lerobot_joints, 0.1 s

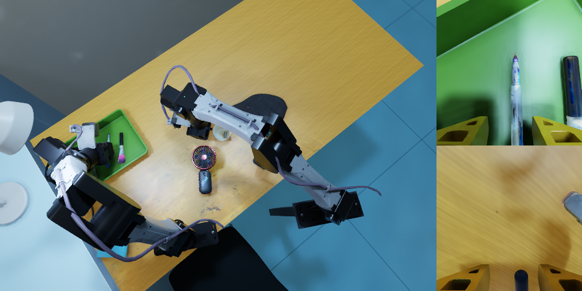R joints 47 150 135 -80 5 -21, 340 112 13, 0 -11 -99, 92 -38 5, 32. L joints 44 110 64 -26 28 45, 333 453 31, 52 -13 -84, -11 -99 8, 28. Camera 48 107 868, 25 -4 -97, -18 -98 -1
{"right_j1.pos": 46.6, "right_j2.pos": 149.9, "right_j3.pos": 135.0, "right_j4.pos": -79.6, "right_j5.pos": 4.6, "right_j6.pos": -20.7, "right_grip.pos": 34, "left_j1.pos": 44.4, "left_j2.pos": 109.6, "left_j3.pos": 64.3, "left_j4.pos": -26.3, "left_j5.pos": 27.6, "left_j6.pos": 44.8, "left_grip.pos": 30}

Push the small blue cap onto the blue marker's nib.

{"right_j1.pos": 46.2, "right_j2.pos": 148.8, "right_j3.pos": 132.7, "right_j4.pos": -79.1, "right_j5.pos": 4.4, "right_j6.pos": -20.7, "right_grip.pos": 34, "left_j1.pos": 43.6, "left_j2.pos": 111.3, "left_j3.pos": 64.0, "left_j4.pos": -25.9, "left_j5.pos": 26.6, "left_j6.pos": 43.8, "left_grip.pos": 31}
